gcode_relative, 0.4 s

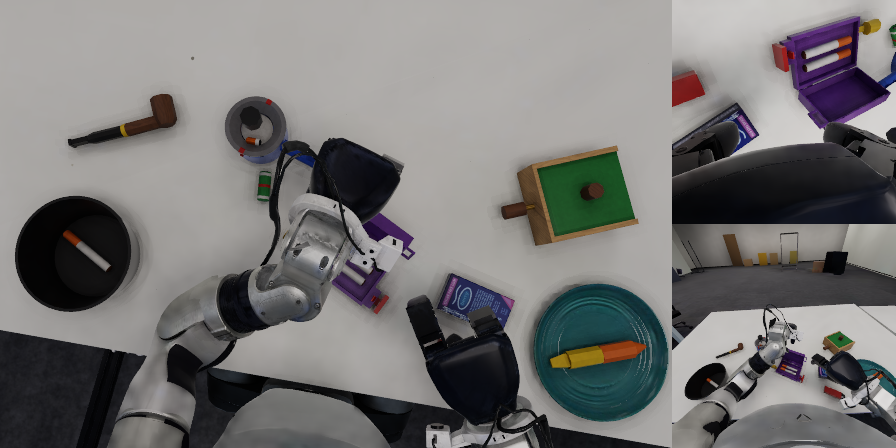R 212 -102 110, 39 32 -86, 48 73 49, 64, tips -22 43 120, -24 121 120, -53 46 56. L 318 7 119, -16 -9 -98, 89 -44 -11, 49, tips 11 55 125, 16 119 124, 51 52 62. Camera 234 20 751, 10 2 -99, 22 -98 0

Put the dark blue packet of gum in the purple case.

T1 G91 G1 X3.0 Y-11.0 Z-2.7 A1.1 B7.6 C-10.8 S71.0
T2 G91 G1 X4.4 Y-12.4 Z-17.2 A2.2 B-0.9 C0.3 S56.0
